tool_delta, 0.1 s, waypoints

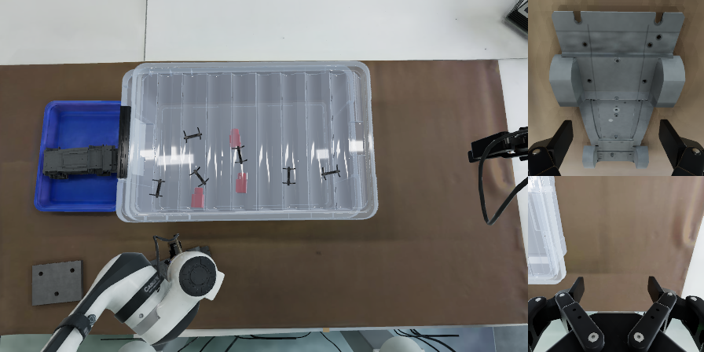R 411 503 106, 1 100 -4, 100 -1 2, 87. L -251 846 -146, -39 92 -12, 29 0 -96, 87. Camera 858, 0 99 14, 100 0 0

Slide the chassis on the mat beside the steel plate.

L502501501500500500499
